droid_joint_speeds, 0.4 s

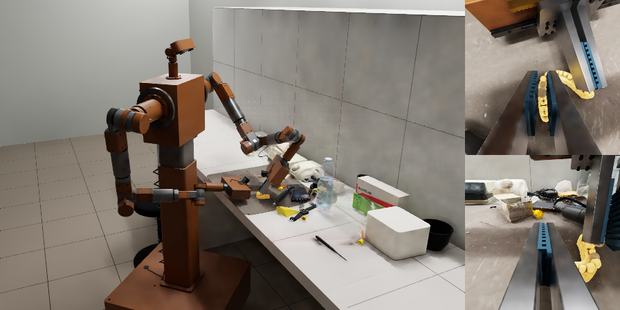R joints 85 -100 -122 -84 42 8 -54, 357 106 31, 76 62 -18, 63 -78 1, 0. L joints -128 -102 129 -75 -53 121 98, 386 71 43, -52 -21 -83, -37 93 0, 7. Camera 851 -1619 849, -32 88 -34, 94 34 0

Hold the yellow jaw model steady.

[0.01, 0.02, -0.02, 0.02, 0.01, -0.02, 0.01, 1.00, 0.00, 0.00, 0.00, 0.01, 0.01, -0.01, 0.01, 0.99]
